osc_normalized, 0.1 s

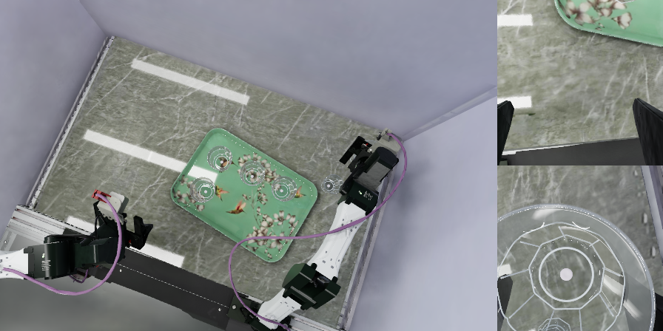R 582 -434 150, 73 -16 -66, -21 -98 0, 79. L 169 129 216, 68 -14 -71, 0 -98 20, 86. Camera 281 -163 1121, 16 6 -99, 35 -94 0

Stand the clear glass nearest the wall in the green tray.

[-0.062, 0.067, -0.012, -0.002, 0.002, 0.039, 0.13, 0.000, 0.000, 0.000, 0.000, 0.000, 0.000, -1.00]
